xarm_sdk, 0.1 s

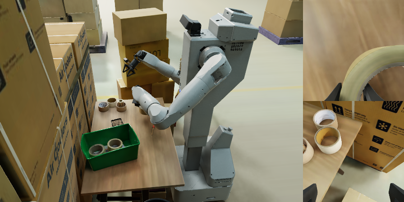R 526 -485 221, 70 31 -65, 41 -91 0, 79. L 419 -137 106, -13 -39 -91, -94 35 -1, 25. Camera 502 1334 1161, -9 -82 -56, -99 11 0
right.set_servo_cartesian([525.6, -485.3, 220.6, -179.9, -49.6, 24.0])
right.set_gripper_position(745)
left.set_servo_cartesian([419.2, -137.2, 105.6, -179.2, -24.5, -110.5])
left.set_gripper_position(234)

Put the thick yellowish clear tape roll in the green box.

right.set_servo_cartesian([525.6, -485.1, 220.6, -179.9, -49.6, 24.0])
right.set_gripper_position(757)
left.set_servo_cartesian([419.2, -137.7, 107.9, -179.1, -25.0, -110.4])
left.set_gripper_position(0)
